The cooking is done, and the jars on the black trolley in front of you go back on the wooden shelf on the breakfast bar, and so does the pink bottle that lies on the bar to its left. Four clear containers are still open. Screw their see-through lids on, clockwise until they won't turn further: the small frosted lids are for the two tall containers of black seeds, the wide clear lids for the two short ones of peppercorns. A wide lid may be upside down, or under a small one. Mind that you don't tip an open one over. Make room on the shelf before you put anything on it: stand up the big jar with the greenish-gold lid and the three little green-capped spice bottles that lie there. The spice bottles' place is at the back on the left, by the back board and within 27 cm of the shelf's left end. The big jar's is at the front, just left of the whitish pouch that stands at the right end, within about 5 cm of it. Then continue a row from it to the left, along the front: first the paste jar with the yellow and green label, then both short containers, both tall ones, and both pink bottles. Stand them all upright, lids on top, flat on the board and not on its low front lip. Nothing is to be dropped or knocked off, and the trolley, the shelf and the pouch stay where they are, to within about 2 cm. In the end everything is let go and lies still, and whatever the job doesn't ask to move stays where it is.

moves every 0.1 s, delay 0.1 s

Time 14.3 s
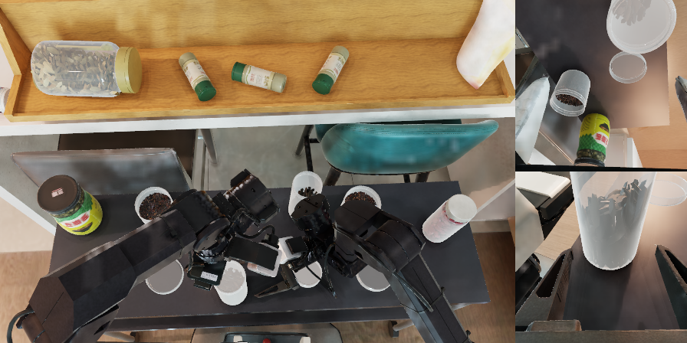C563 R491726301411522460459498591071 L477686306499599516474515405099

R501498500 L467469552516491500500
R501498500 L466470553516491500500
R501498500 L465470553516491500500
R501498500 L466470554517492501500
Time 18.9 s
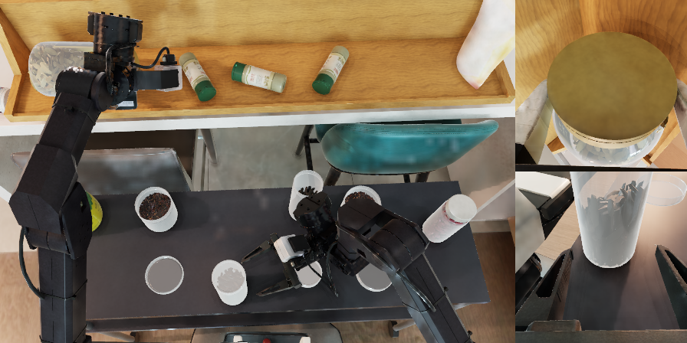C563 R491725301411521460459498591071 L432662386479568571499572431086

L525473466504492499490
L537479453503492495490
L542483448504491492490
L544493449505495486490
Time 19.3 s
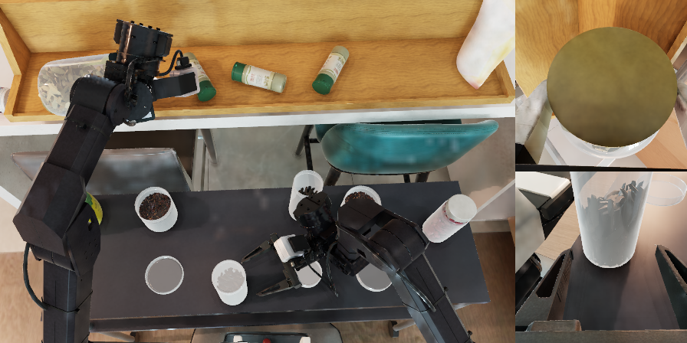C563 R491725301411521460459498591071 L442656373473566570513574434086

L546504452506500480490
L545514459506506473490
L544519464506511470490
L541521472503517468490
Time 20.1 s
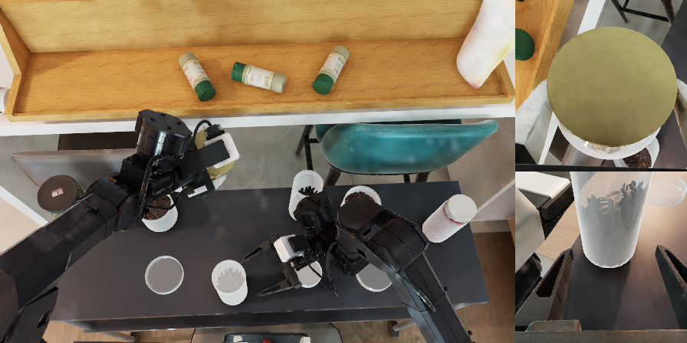C563 R491725301411521460459498591071 L478672346548563561540546421086

L521518494490522472490
L515520494489521474490
L512520493489521474490
L507522494489520476490
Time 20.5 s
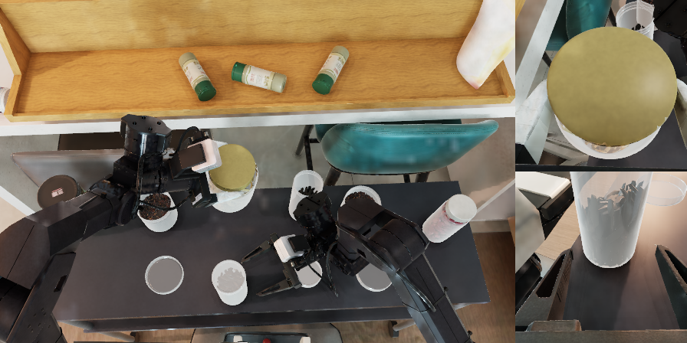C563 R491725301411521460459498591071 L487679341585544529524517404086

L504524495490520478490
L501525499494512487490
L499525502498505495490
L500511500500502498490
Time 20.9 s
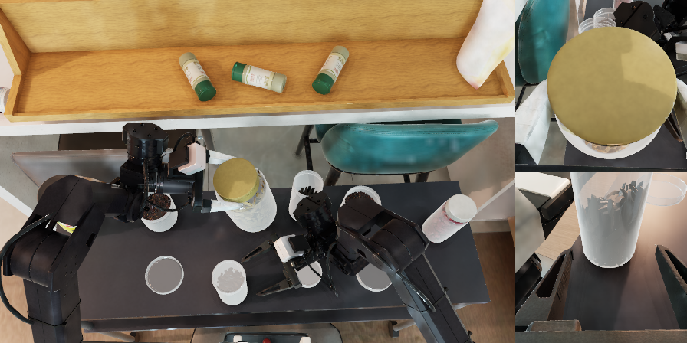C563 R491725301411521460459498591071 L488689339597524505505500400086

hold
L500494499
L500494500
L500494500
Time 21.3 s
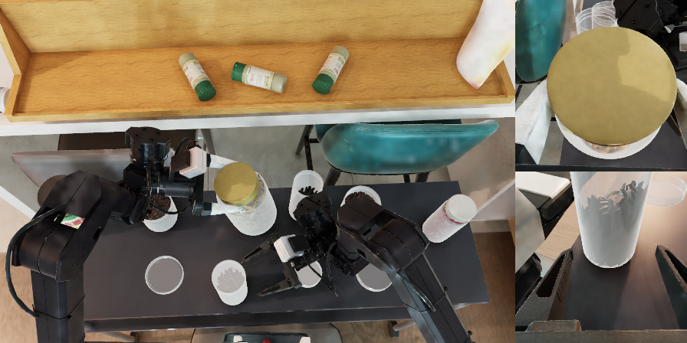C563 R491725301411521460459498591071 L488692339597524504505499400086

L500495500
L500496500
L500498500
hold
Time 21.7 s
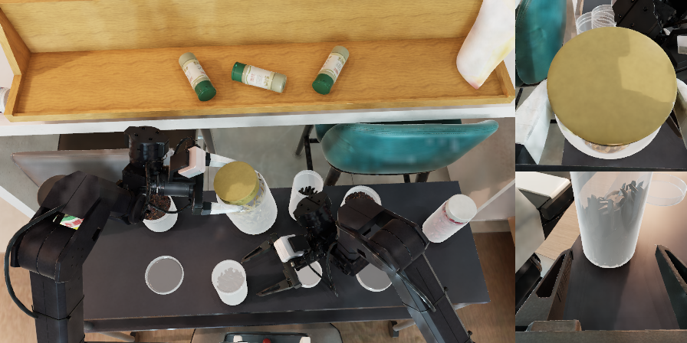C563 R491725301411521460459498591071 L488691339597523504504500400086

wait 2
L500500500500499501490
L500501500500498503490
L500503500500496506490
L501503501500494507490
L501501501500494508490
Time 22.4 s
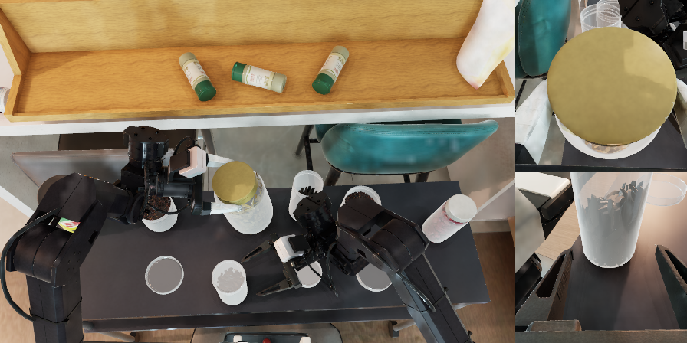C563 R491725301411521460459498591071 L487692340596528509509500400086

L502501499500495509490
L502502499500495508490
L502501499500495507490
L502501499500496506490
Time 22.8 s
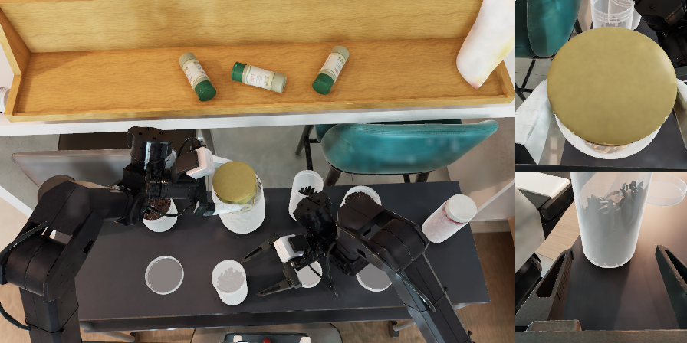C563 R491725301411521460459498591071 L487693340591539517518501402086

L502500499500497504490
L502503500
L501507500
L500510499
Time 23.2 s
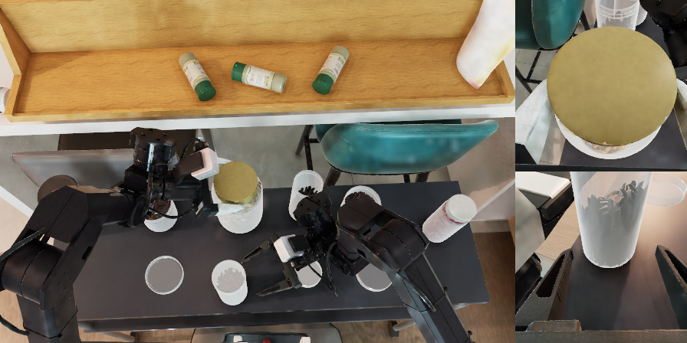C563 R491725301411521460459498591071 L487693340588542520521503402086

L500512499
L501509499
L501505499
L501504499499500501515
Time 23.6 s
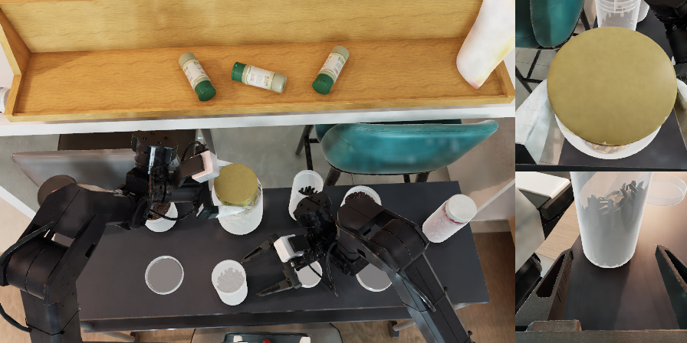C563 R491725301411521460459498591071 L487695340588542520521503402086

L500504499499500501515
L500504499499500501512
L500505499
L500505499
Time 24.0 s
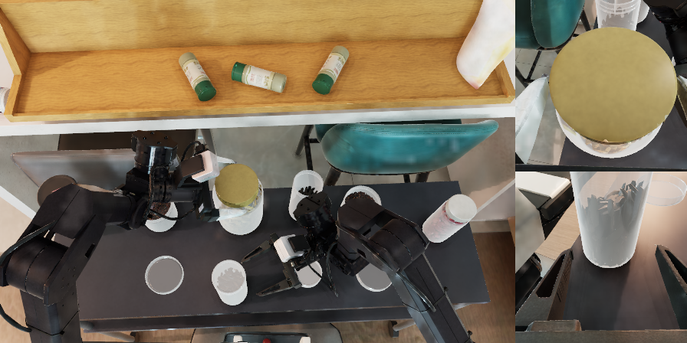C563 R491725301411521460459498591071 L487695340589542520521503402099

L500503499
L500502499
L500502500
hold
hold
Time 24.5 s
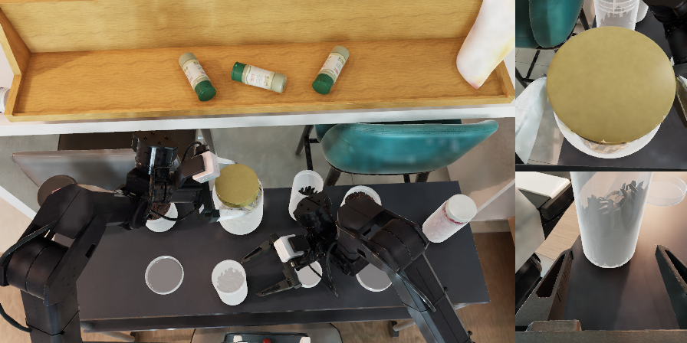C563 R491725301411521460459498591071 L488696340588542520521502402099

hold
hold
hold
R506491496500503500500 L493497498
R512482492500507500500 L486493496
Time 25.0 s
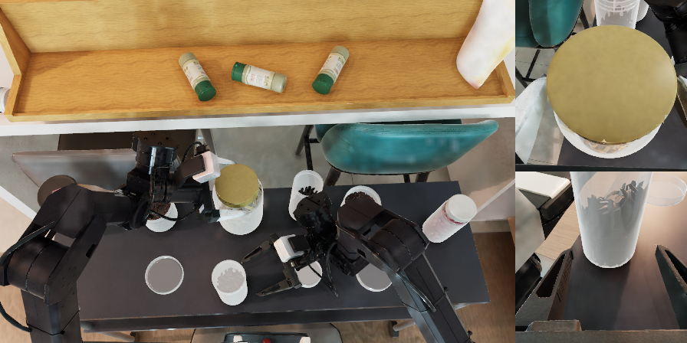C563 R492725301411521460459499591071 L487696340588543520520503402099

R516474493502514498500 L482490495
R517471496503518496500 L480489496
R516466508505526495529 L479489495
R514464520507533494529 L477489494
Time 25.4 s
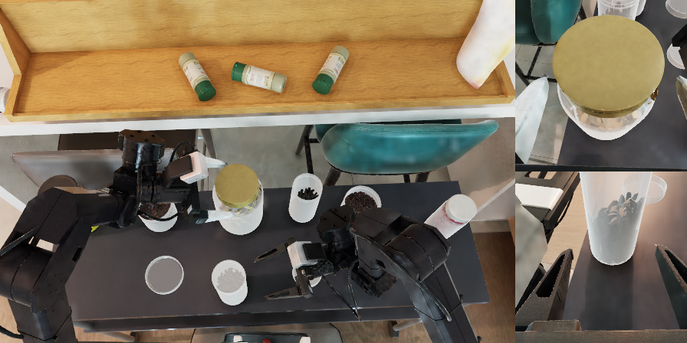C563 R498717300406527482481500598077 L482693338588543519520503402099

R514461525509536496517 L467484492499496500500
R513460525509536498500 L458479489497492501500
R507463522508534502500 L450474484495485502500
R502465521507533505500 L446473479494479503500
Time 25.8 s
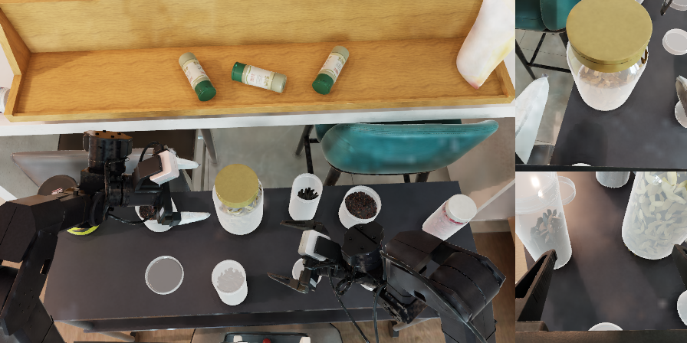C563 R504704313413534536535490593099 L468688335586546524527500404099

R490471519502529508500 L443473476495476503500
R480474519500525512500 L444473474496475503500
R477479515500517512500 L444474473497473503500
R478486510499511510500 L445474473498472503500
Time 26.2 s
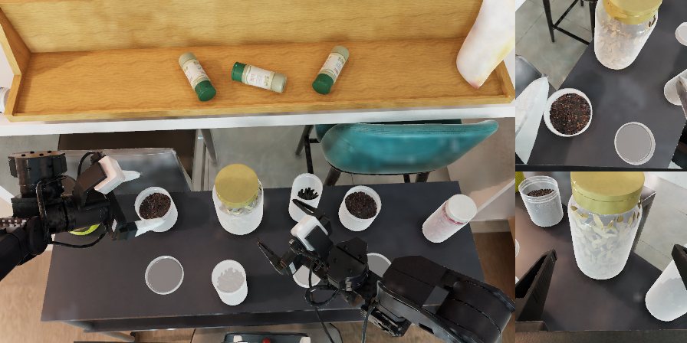C563 R503693322433523571572494570099 L446678327572553546556495417099

R487496505498506504500 L445475472499471503500
R492500500 L445475472500470503500
R497500499 L449476474501472503500
R498499500 L454478476502474503500
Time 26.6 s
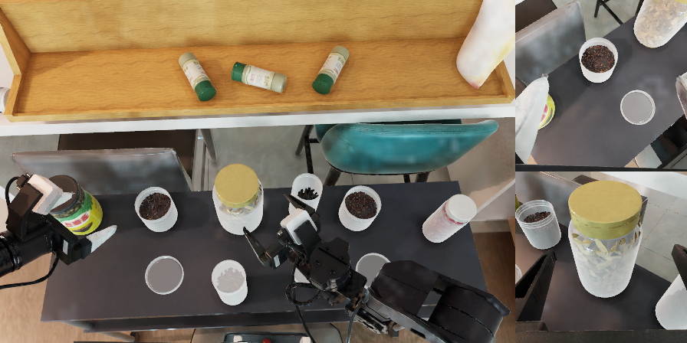C563 R499691324438521576577498564099 L424670317547558567584496445099

R498500499 L466483482501480503500
R498500499 L476488487501485502500
L488493493501492501500
L495497497501496500500
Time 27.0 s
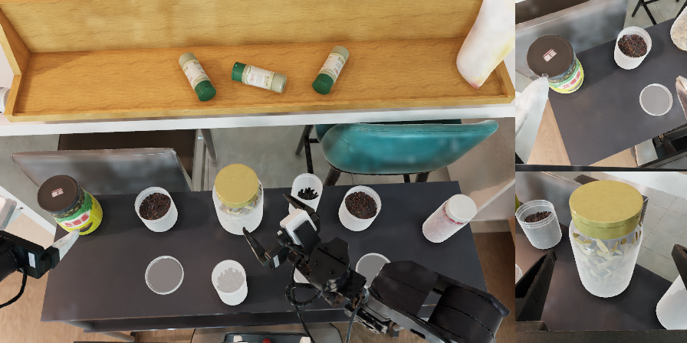C563 R499691324438521575577499564099 L412665312527558577594500467099

L499498499
hold
hold
hold
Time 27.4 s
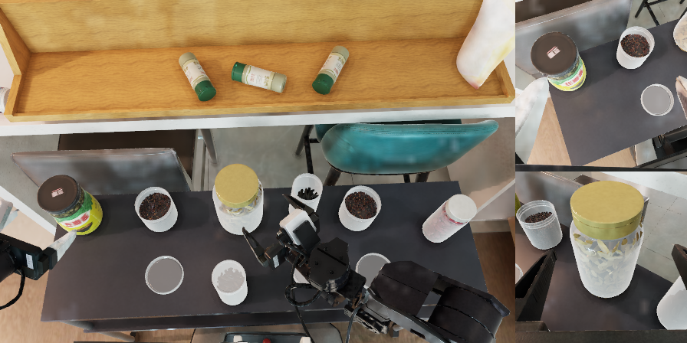C563 R498690324438521575577499564099 L411664311526558577595500469099

R492502509500500501500
R484504518
R478508526
R476511532
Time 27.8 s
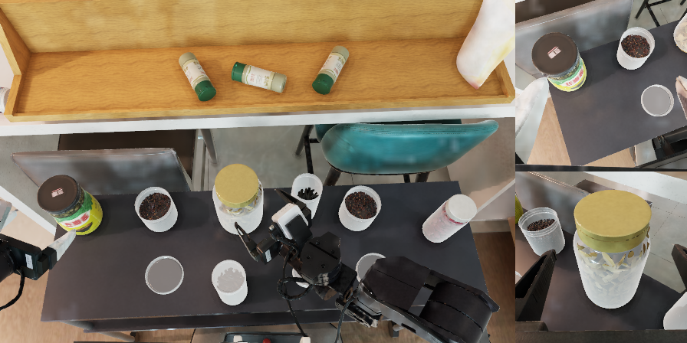C563 R494690328437519575576500564099 L411664311525558578595500469099

R478510529
R482509525
R486507519
R489506517
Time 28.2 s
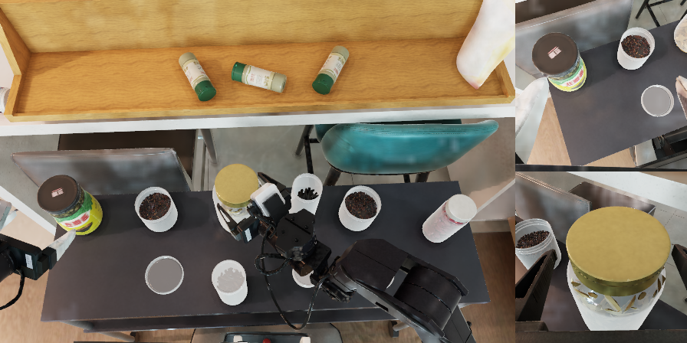C563 R485693338437519575577500564099 L411664311525558578595500469099

R494505510500499499460
R499504505500500499460
R501503502500500500460
R501503501500500499460
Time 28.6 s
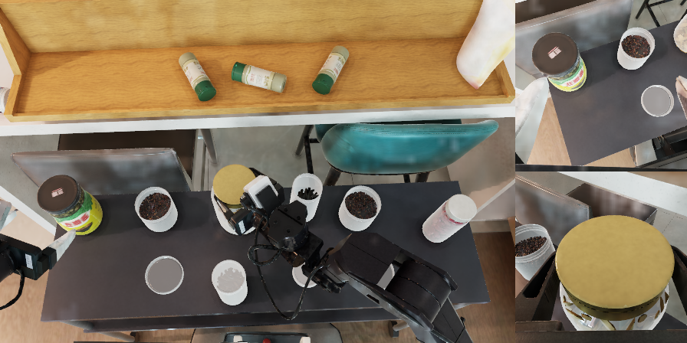C563 R483694341437519575576500565086 L411664311525558578595500469099

R501503501500500499460
R501503501500500499460
R501503501
R501502501
R501502501
R501502501
R501502501
R501502501
R501502501
R501502501
R501502501
hold
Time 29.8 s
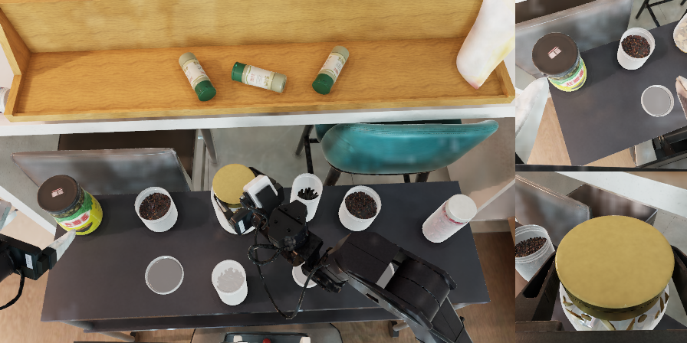C563 R483694341436518575576500565086 L411664311525558578595500469099

hold
R501494500
R501487500
R501481500
R500474500
R501463501504500503490
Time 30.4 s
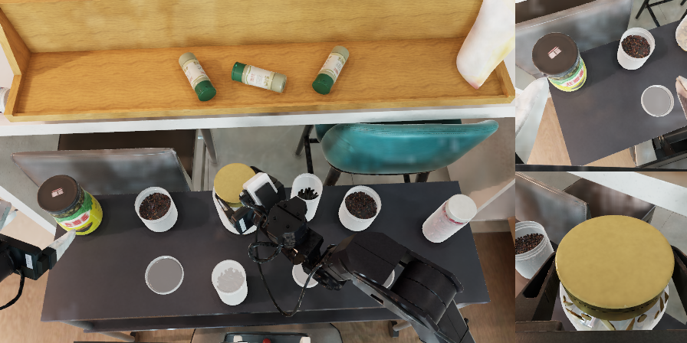C563 R484694342438523575577499564086 L411664311525558578595500469099

R501450503506500505490
R505429509507501508490
R509414513508502509490
R517407516507503511490
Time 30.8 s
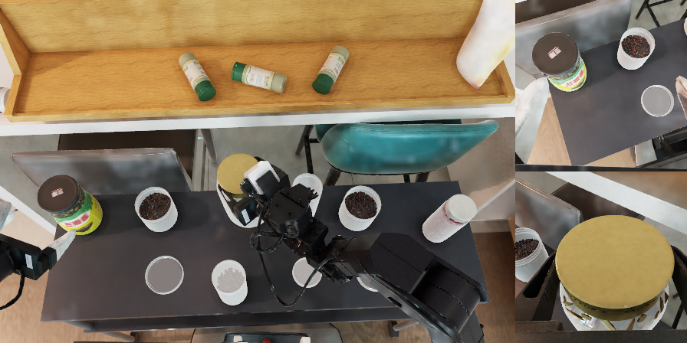C563 R486684344440524576578496563086 L411664311525558578595500469099

R521408516505503511490
R529417514502505509490
R533425511500506508490
R541431509498509506490
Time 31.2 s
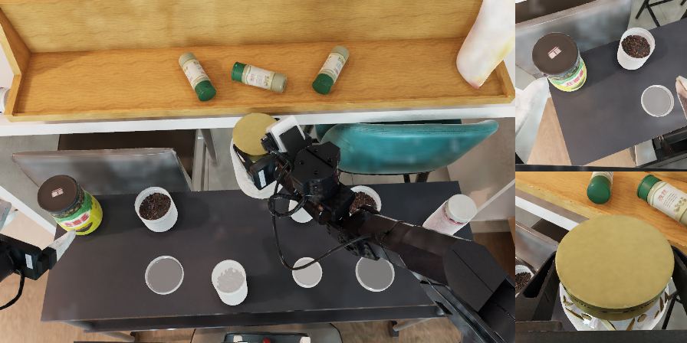C563 R496662352444523580582500558086 L411664311525558578595500469099

R548433509497511504490
R554434509498515503490
R556434510499518503490
R556439511500518502490
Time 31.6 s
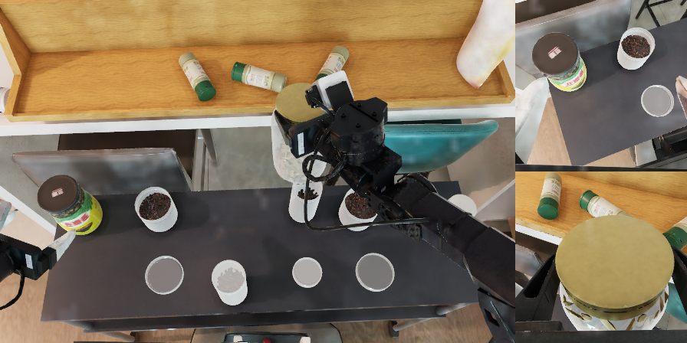C563 R516647357461534585591503541086 L411664311525558578595500469099

R557444513501518502490
R558449517504518502490
R557455522505518502490
R555464529507517502490
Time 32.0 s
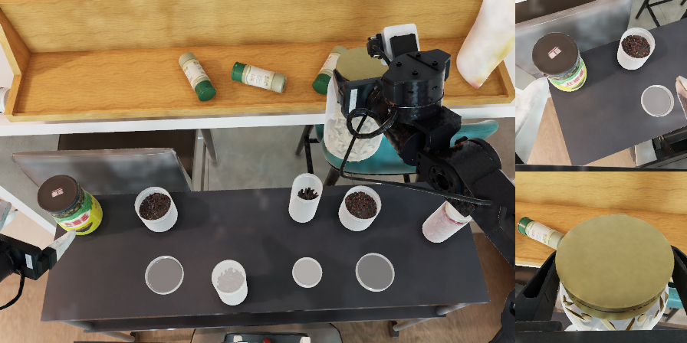C563 R539632363485538591599501516086 L411664311525558578595500469099

R553469535508515502490
R550476540509513501490
R549479543511513501490
R545485545512512501490
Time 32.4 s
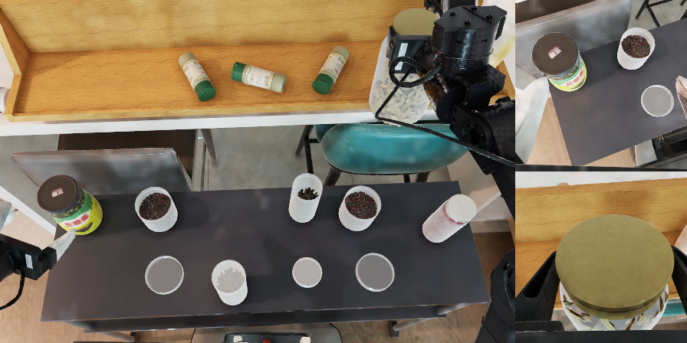C563 R561626377505533594600498496086 L411664311525558578595500469099

R542488545513511502490
R532496536510510502490
R523502528508510501490
R509504514506506501490
